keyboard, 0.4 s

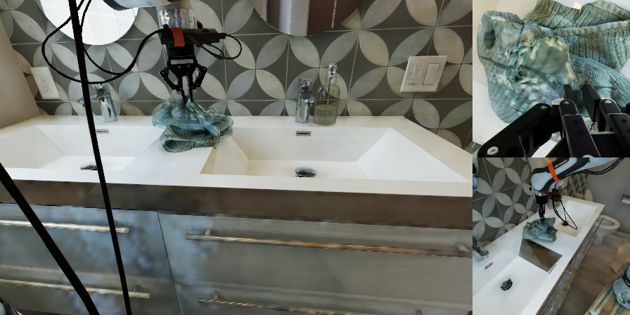R -149 142 684, 1 100 0, -93 1 -38, 14. Camera 264, -1 44 90, 100 3 0

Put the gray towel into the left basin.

> a44 r65 s2 i2 e5 x14
